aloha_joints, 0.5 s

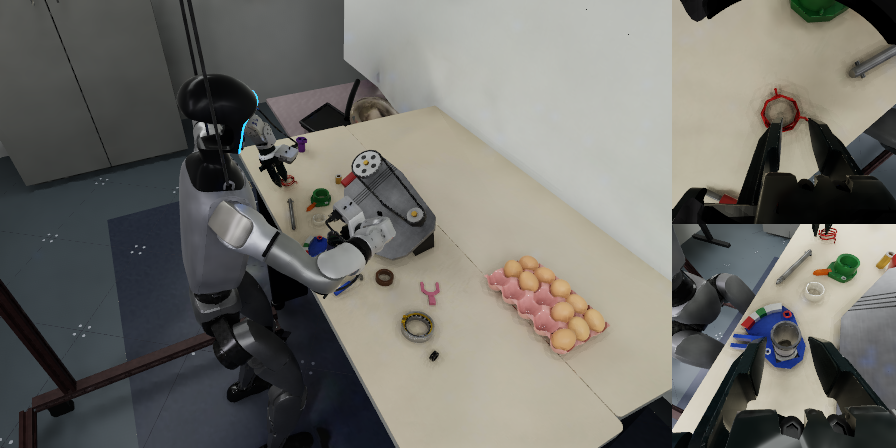R joints -62 -49 51 16 30 1 78, 248 -36 62, -34 71 -62, 91 42 -1, 44. L joints -84 101 -114 -5 -62 12 -28, 205 296 16, 25 -26 -93, -70 -71 1, 29. Camera -68 -805 863, 28 68 -67, 93 -38 0
[-1.473, 1.765, -1.997, -0.080, -1.087, 0.204, -0.483, 0.35, -1.090, -0.855, 0.896, 0.274, 0.521, 0.018, 1.367, 0.54]

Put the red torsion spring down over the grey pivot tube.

[-1.492, 1.788, -1.990, -0.097, -1.077, 0.226, -0.502, 0.37, -1.076, -0.877, 0.891, 0.220, 0.542, 0.058, 1.321, 0.56]
